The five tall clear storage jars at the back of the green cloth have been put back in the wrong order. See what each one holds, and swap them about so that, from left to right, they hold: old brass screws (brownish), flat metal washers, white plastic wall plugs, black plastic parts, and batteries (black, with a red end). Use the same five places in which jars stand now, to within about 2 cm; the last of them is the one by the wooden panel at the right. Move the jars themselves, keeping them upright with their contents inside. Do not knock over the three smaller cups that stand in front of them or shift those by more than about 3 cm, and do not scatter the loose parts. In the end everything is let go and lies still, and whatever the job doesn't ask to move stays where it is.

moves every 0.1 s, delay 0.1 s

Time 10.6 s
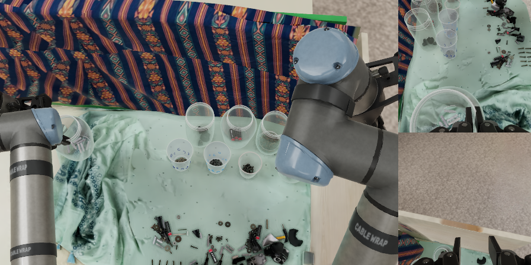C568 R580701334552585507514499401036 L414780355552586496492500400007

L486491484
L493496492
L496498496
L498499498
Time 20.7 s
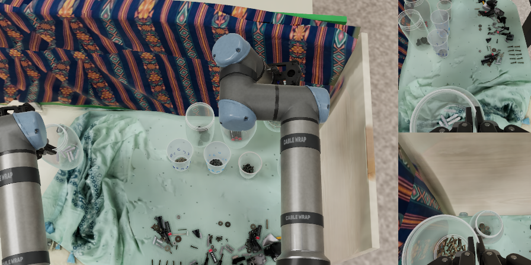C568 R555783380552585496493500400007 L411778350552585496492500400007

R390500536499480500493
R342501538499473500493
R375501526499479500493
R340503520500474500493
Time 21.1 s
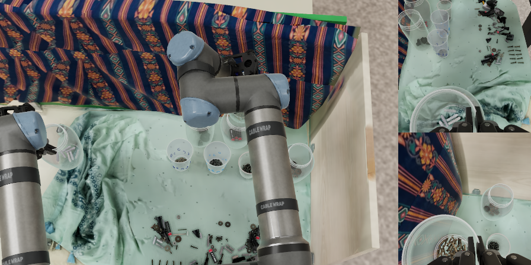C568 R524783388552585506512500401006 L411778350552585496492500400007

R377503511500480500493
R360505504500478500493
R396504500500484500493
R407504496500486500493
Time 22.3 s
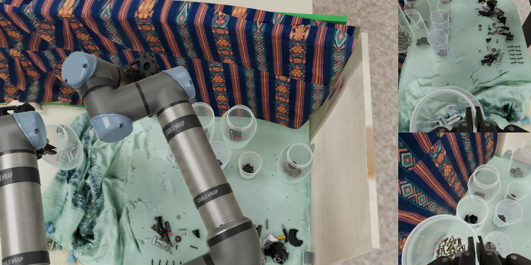C568 R476784388548585519537500407006 L411778350552585496492500400007

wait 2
R501506500
R501512500
R501518500
R501522500
R501523500
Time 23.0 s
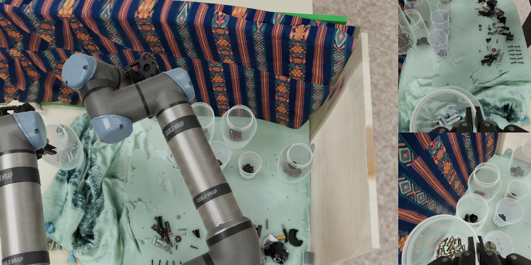C568 R476788388549585519537500407006 L411778350552585496492500400007

R501523499
R501523499
R501522499
R501522499
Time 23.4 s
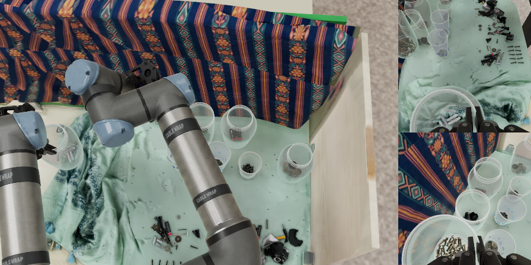C568 R476794388549585519537500407006 L411778350552585496492500400007

R501523499
R501523499
R501523500
R501523500
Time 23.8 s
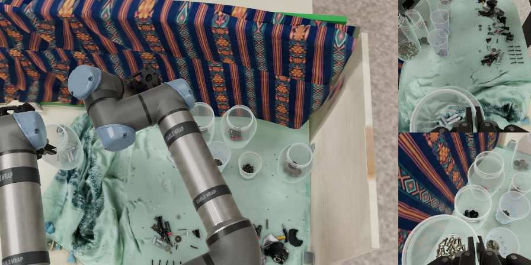C568 R476799388549585519537500407006 L411778350552585496492500400007

R501524500
R501525500
R501526500
R501525500
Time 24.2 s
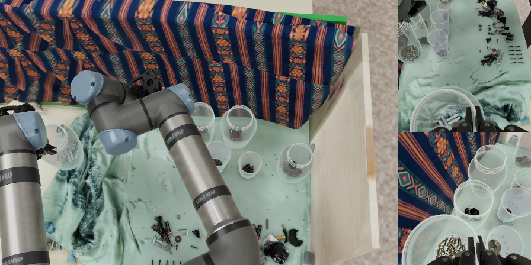C568 R476805388548585519537500407006 L411778350552585496492500400007

R500525500
R500525500
R500526500
R501526500
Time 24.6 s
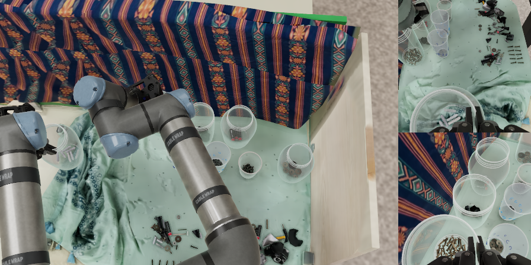C568 R476811388549585519537500407006 L411778350552585496492500400007

R501526500
R501526499
R501526499
R501525499
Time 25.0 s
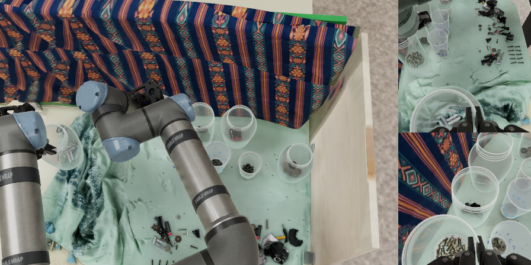C568 R476817388548585519537500407006 L411778350552585496492500400007

R500525500
R500525500
R500526500
R500525500
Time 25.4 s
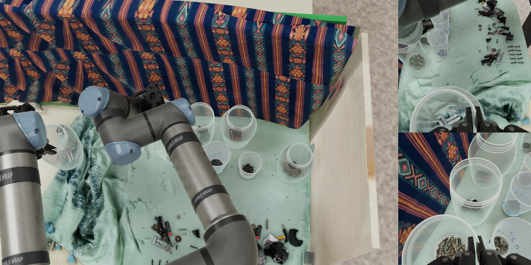C568 R476823388549585519537500407006 L411778350552585496492500400007

R501521500
R501517500
R501513500
R501509499
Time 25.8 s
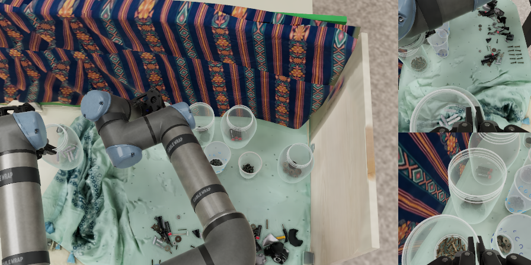C568 R476827388549585519537500407006 L411778350552585496492500400007

R501507499500499500529
R501505499500499500529
R500504500500499500529
R500502500500500500529
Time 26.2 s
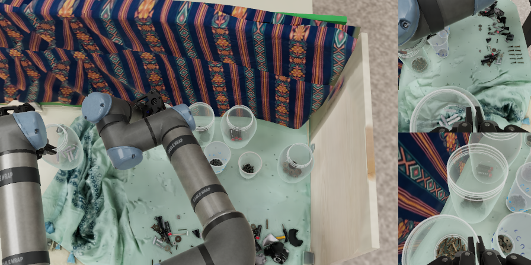C568 R476829388548585520537500407016 L411778350552585496492500400007

R500495500499500500519
R500489500499500500505
R500483500
R500479500
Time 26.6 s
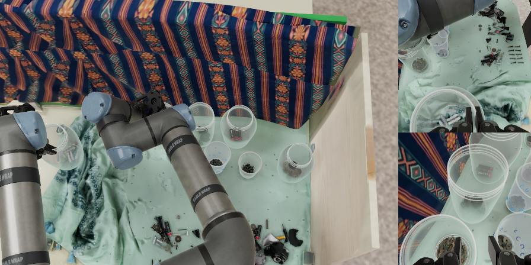C568 R476828388549585519537499407035 L411778350552585496492500400007

R501475500
R501473500
R501473500
R501474500
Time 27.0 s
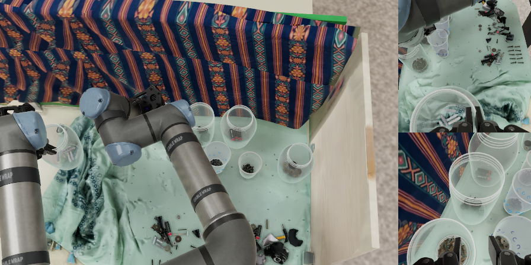C568 R476823388549585519537499407036 L411778350552585496492500400007

R500480500
R500486500
R500491500
R500494500
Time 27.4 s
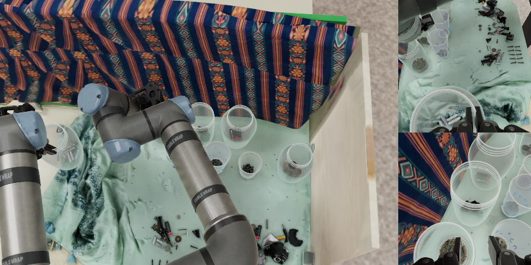C568 R476819388549585519537499407036 L411778350552585496492500400007

R500496500
R500497500
R500498500
hold
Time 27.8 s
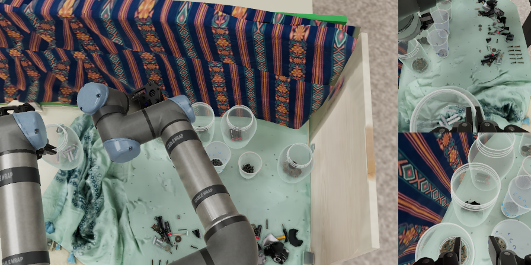C568 R476818388548585519537499407036 L411778350552585496492500400007

hold
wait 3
R529501499500508500500
R580501493500521500500
R605501488500528500500
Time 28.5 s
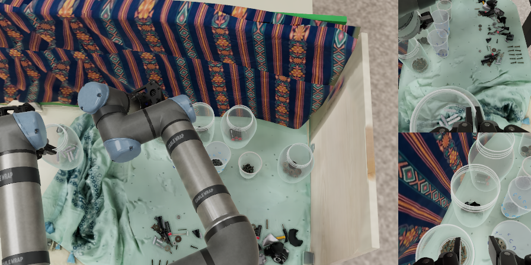C568 R480817388549585518535500406036 L411778350552585496492500400007

R593501488500525500500
R566500490500518500500
R538500493500511500500
R519500496500506500500
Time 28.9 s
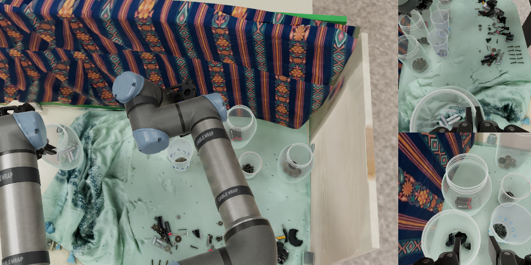C568 R501817387551585508516500401036 L411778350552585496492500400007

R509501498
R504501499
hold
hold
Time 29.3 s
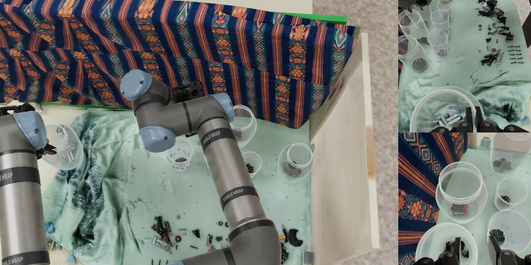C568 R503818386552585506513500401036 L411778350552585496492500400007

hold
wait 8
R500506500500500500494
R500512500500500499494
R500518500500500499494
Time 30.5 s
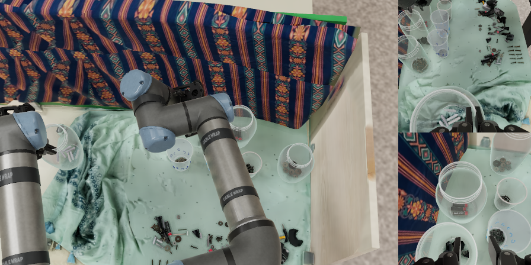C568 R503818386551586507513500401036 L411778350552585496492500400007

R500523499
R501525499
R501526499
R501526499
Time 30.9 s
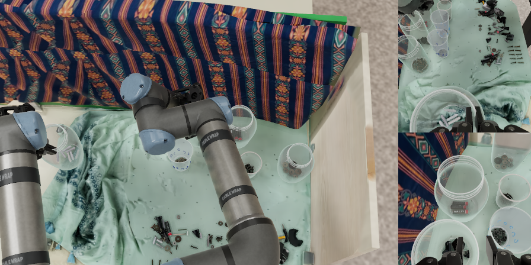C568 R503823386552585507513500401030 L411778350552585496492500400007

R501520499
R501516499
R500512499
R500509499500500500470
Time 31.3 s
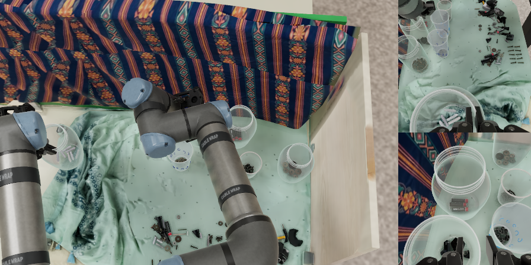C568 R503828386552585507513500401030 L411778350552585496492500400007

R500507499500500500470
R501505499500500500470
R501504499
R501497499500500500483
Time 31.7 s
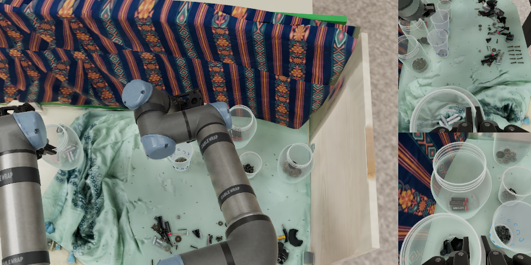C568 R503829386552585507513500401006 L411778350552585496492500400007

R501490499500500500493
R501484499499500500493
R501478499500500500493
R500475500
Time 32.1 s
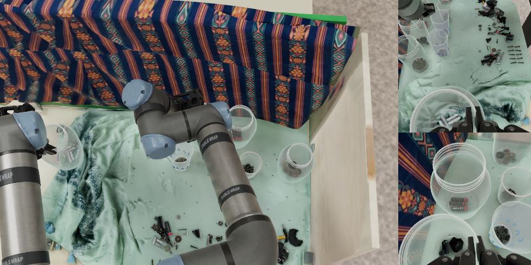C568 R503827386552585507513500401006 L411778350552585496492500400007

R501474500
R501474500
R501473499
R501473499
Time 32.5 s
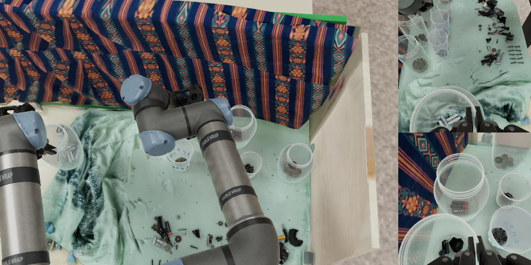C568 R503821386552585507513500401006 L411778350552585496492500400007

R501473499
R501473499
R501473500
R501473500
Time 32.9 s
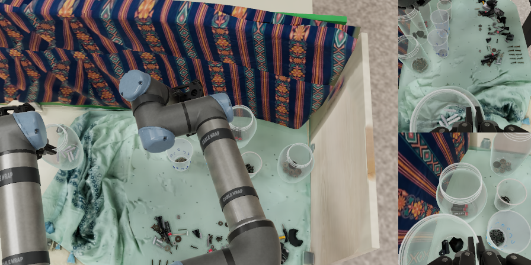C568 R503815386552585507513500401006 L411778350552585496492500400007

R501473500
R501473500
R501473499
R501473499
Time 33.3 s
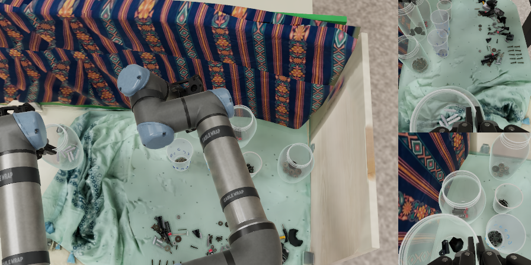C568 R503809386552585507513500401006 L411778350552585496492500400007

R501473499
R501473499
R501473499
R501473499
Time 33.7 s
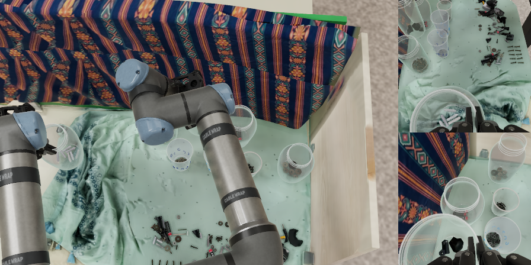C568 R503803386552585507513500401006 L411778350552585496492500400007

R501473499
R501473500
R501473500
R501473500
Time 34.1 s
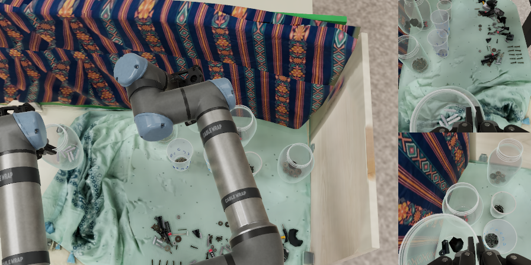C568 R503797386552585507513500401006 L411778350552585496492500400007

R501473499
R501473499
R501473499
R501473499
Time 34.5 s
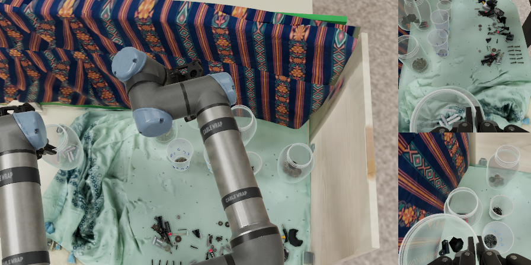C568 R503791386552585507513500401006 L411778350552585496492500400007

R501473499
R501474499
R501480499
R501486499
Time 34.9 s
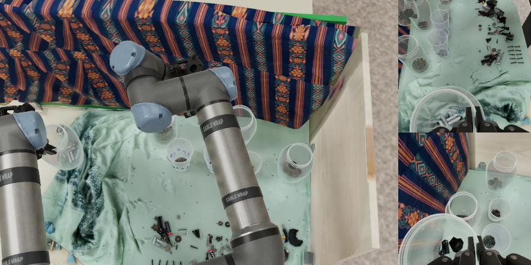C568 R503785386552585507513500401006 L411778350552585496492500400007

R501492499
R501495499
R501497500
R500499500
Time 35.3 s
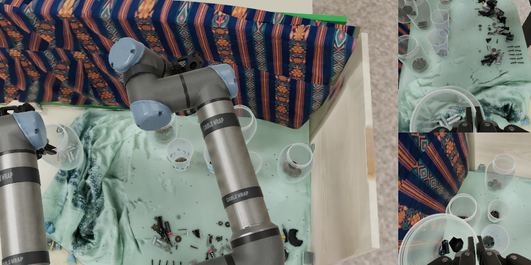C568 R503783386552585507513500401006 L411778350552585496492500400007

hold
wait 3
R517501500500502500493
R558501498499506500493
R611501490499512500493
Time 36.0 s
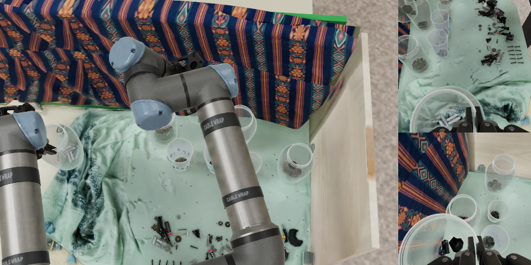C568 R505783386552585507512500401006 L411778350552585496492500400007

R603500490499511500493
R633501479500515500493
R601501481500511500493
R611502472500513500493
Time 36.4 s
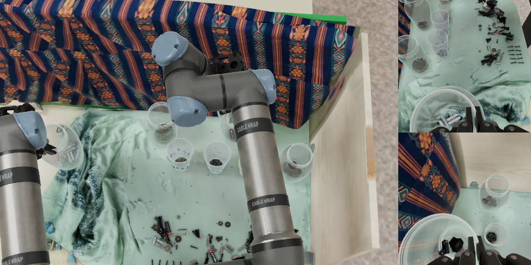C568 R533783385552585501502500400006 L411778350552585496492500400007

R596502472500511500493
R573502477500509500493
R548501484500506500493
R526501490500503500493
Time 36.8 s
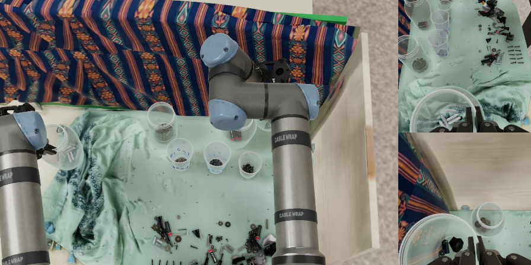C568 R554784380552585496493500400006 L411778350552585496492500400007

R513500495
R506500497
R503500499
hold
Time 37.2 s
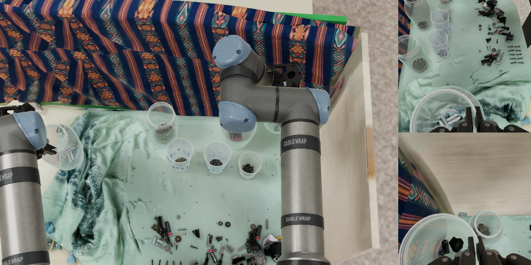C568 R557784379552585496492500400006 L411778350552585496492500400007

hold
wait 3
R499506500
R499512500
R499518500
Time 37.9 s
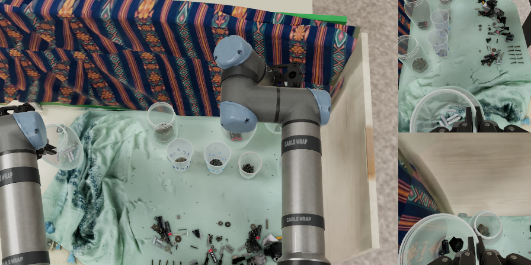C568 R557784379552585496492500400006 L411778350552585496492500400007

R499522500
R499524500
R500525500
R500526500
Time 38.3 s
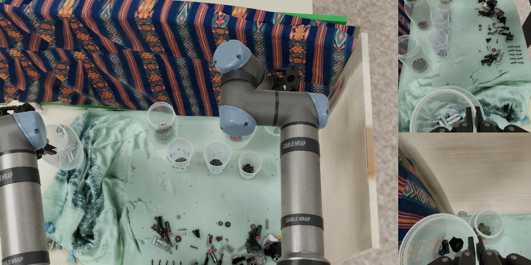C568 R557789378552585496492500400006 L411778350552585496492500400007

R500526500
R500527500
R500527500
R500527500
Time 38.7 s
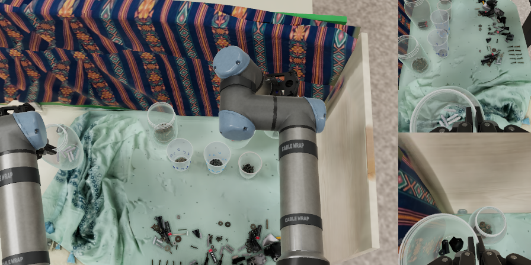C568 R557795378552585496492500400006 L411778350552585496492500400007

R500527500
R500527500
R500527500
R500527500
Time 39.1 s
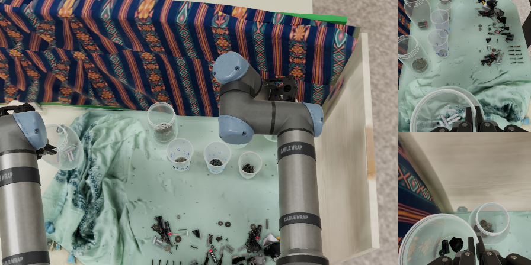C568 R557801378552585496492500400006 L411778350552585496492500400007

R500527500
R500527500
R500527500
R500527500
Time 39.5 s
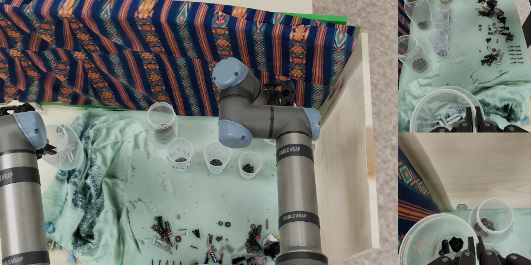C568 R557807378552585496492500400006 L411778350552585496492500400007

R500527500
R500527500
R500527500
R500527500
